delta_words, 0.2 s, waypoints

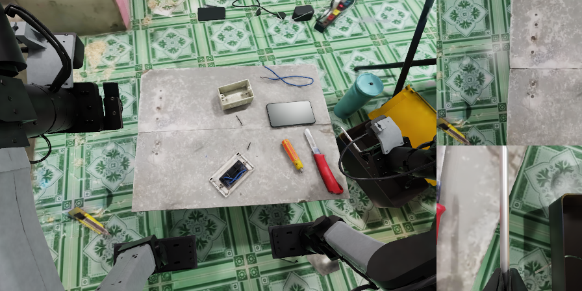R 412 583 161, -13 92 37, 88 -7 48, 6. L -204 370 178, -5 89 46, 100 1 8, 98. Camera 668, 4 95 29, 100 -4 0

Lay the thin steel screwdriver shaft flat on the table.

R left 45 up 10 near 5 tipnear 2 ccw 1 tipright 2 close 6 L right 0 tipaway 0
